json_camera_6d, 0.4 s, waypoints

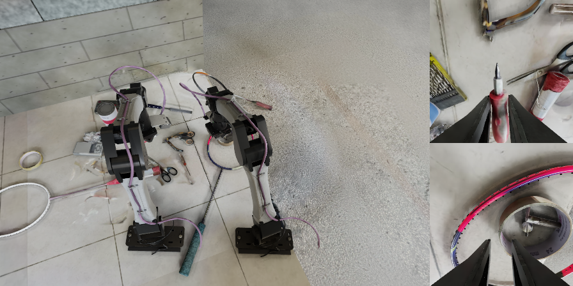R 18 -27 1097, -1 52 86, 88 -40 25, 22. L -265 -21 1021, -1 52 86, 49 75 -45, 18. Camera 970, 2 -51 -86
{"right": {"position": [0.018, -0.027, 1.097], "rotation": [-0.474, -0.757, 0.449, 0.880, -0.400, 0.254], "gripper": 0.022}, "left": {"position": [-0.265, -0.021, 1.021], "rotation": [0.871, -0.414, 0.265, 0.491, 0.748, -0.446], "gripper": 0.018}}

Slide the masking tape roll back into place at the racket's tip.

{"right": {"position": [0.018, -0.019, 1.112], "rotation": [-0.474, -0.752, 0.458, 0.880, -0.400, 0.255], "gripper": 0.022}, "left": {"position": [-0.265, -0.021, 1.021], "rotation": [0.871, -0.414, 0.264, 0.491, 0.749, -0.445], "gripper": 0.000}}
